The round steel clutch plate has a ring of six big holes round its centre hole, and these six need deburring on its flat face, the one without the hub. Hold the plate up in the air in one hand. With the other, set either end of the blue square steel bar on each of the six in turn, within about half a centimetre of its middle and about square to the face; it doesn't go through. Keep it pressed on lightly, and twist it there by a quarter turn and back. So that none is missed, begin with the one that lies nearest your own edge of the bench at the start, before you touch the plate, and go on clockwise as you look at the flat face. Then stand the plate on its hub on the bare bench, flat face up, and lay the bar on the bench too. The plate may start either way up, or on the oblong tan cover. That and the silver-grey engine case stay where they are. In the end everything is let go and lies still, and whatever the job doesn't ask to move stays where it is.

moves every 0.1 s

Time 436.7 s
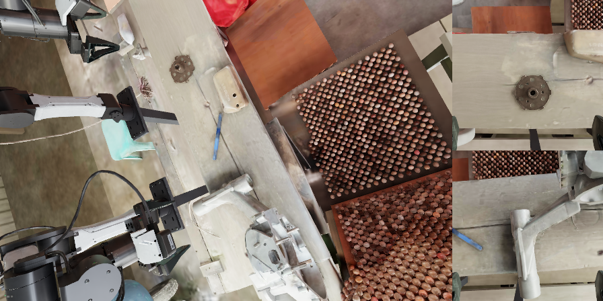C613 R431603204542589519541500409098 L381603319543588519544498410098

L507508489495496500460
L513517478491492500460
L515520475489490501476
L516521472488486501500
L516519473488483500500
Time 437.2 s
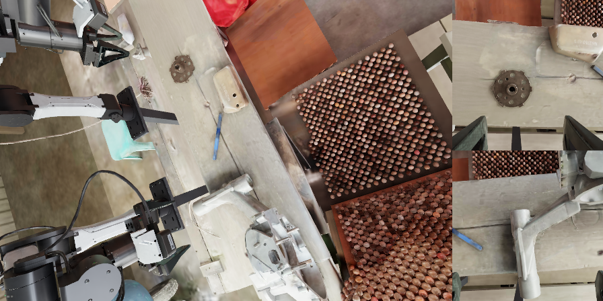C613 R431603204542589519541500409098 L386610311540591512549490414056

L516520475489484501500
L516522475488482502500
L517523474489481503500
L517524475489482503500
L517525474489482504500
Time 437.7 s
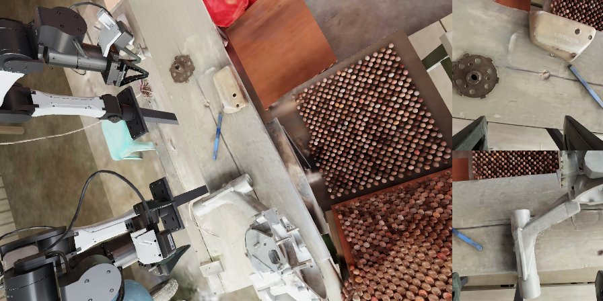C613 R431603204542589519541500409098 L393619298536593505562480425056

L517525474490480504500
L517523474491481505500
L517525473491481505500
L517526473492480506500
L515526474493480506500
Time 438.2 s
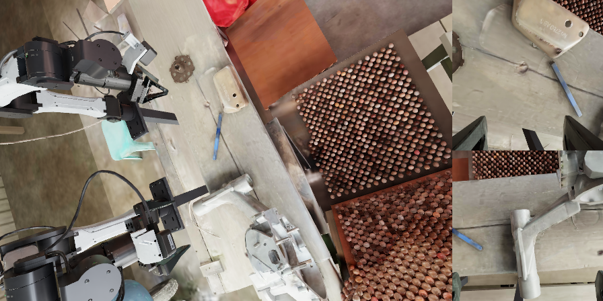C613 R431603204542589519541500409098 L400628286530595500576476440056

L516526472493480507500
L516527472494480507500
L515526473495480507500
L516525472496480507500
L516524473496479507500
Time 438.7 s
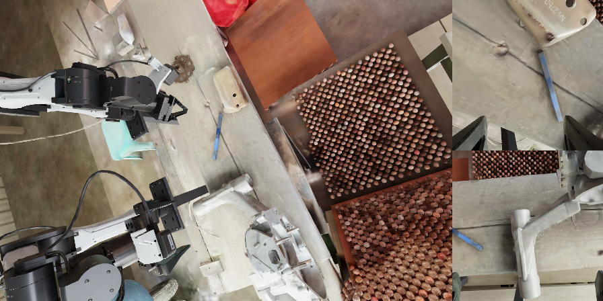C613 R431603204542589519541500409098 L407639273522598497588479458056

L517521474497480506500
L513513483498484504500
L511509486499486503500
L509507488500487503500
L508508487501489503500
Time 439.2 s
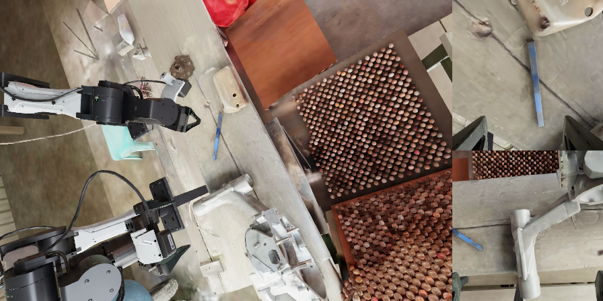C613 R431603204542589519541500409098 L412645265518598497595482473056

L506509488501491504500
L504508492501492504500
L503505495501493503500
L502505495501494503500
L502505495502495503500
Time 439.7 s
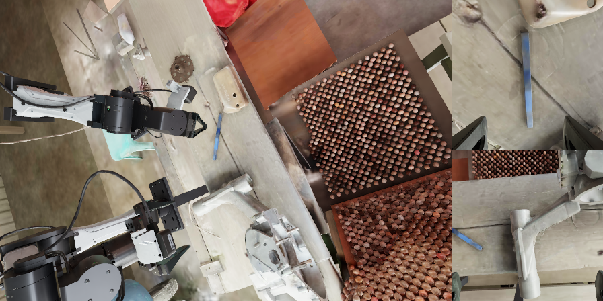C613 R431603204542589519541500409098 L415648261517599497597483480056

L502505494502495503500
L502505495502495503500
L500503497502496503500
L499502500502497503500
L498501501502498503500
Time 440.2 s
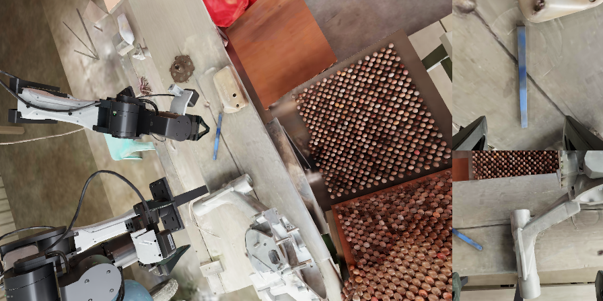C613 R431603204542589519541500409098 L416649259516599497597484484056

L497501501502499503500
L497501502502499503500
L497501502502499503500
L496501502502499503500
L495501501502499503500
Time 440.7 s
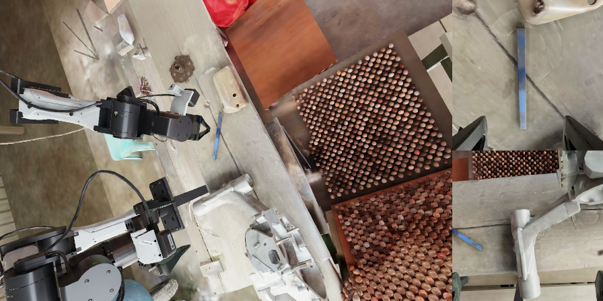C613 R431603204542589519541500409098 L417649260515599498598485485056

L495500501
L497500500
hold
hold
hold
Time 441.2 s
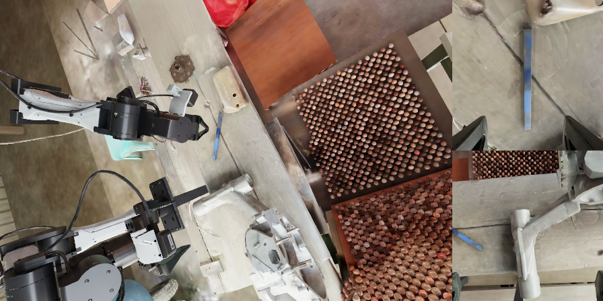C613 R431603204542589519541500409098 L416649260513599499598487485056

hold
L504515501500501503500
L508529503501501506500
L509536503501501508500
L510538504501501507500
L510532504500501505500
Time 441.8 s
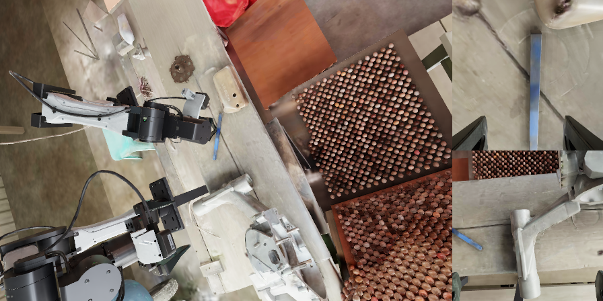C613 R431603204542589519541500409098 L417662260502600501599498484056

L511526504499501503500
L510523504
L507519504
L505516503
L502513503
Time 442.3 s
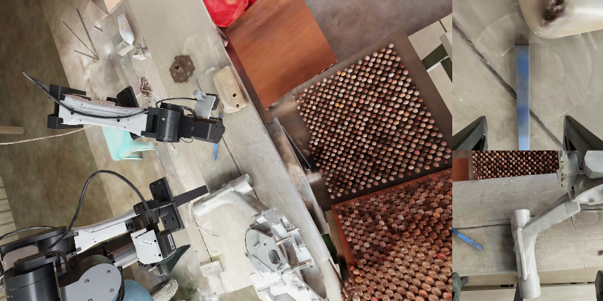C613 R431603204542589519541500409098 L420668260502600501599499484056

L499515504
L497517504
L496517504
L496517504
L497516504
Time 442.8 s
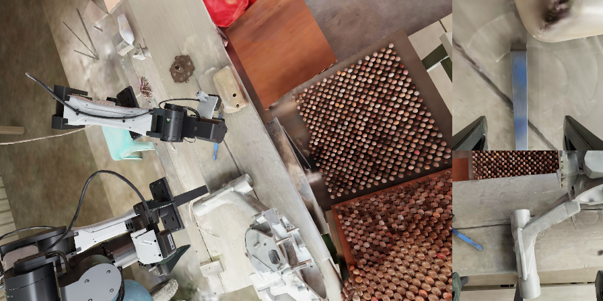C613 R431603204542589519541500409098 L420672260502600501599498484056

L497514503
L496512504
L496509504
L495508504
L495507504
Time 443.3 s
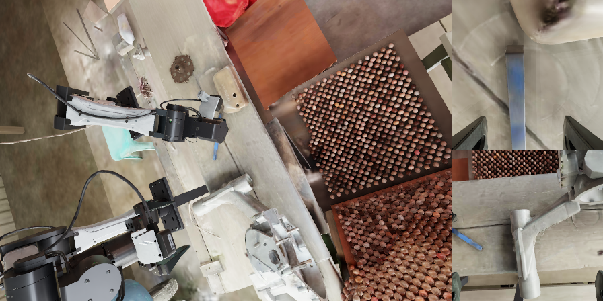C613 R431603204542589519541500409098 L420674260502600501599498484056

L495507504
L496506503
L498503501
L499502499
L499501499
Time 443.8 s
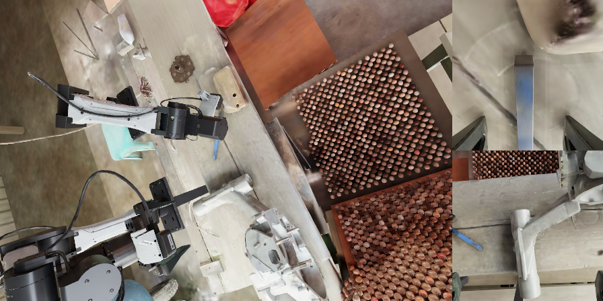C613 R431603204542589519541500409098 L419675261501600501599499484056

hold
hold
hold
L499500500501499501460
L499500500501499501460
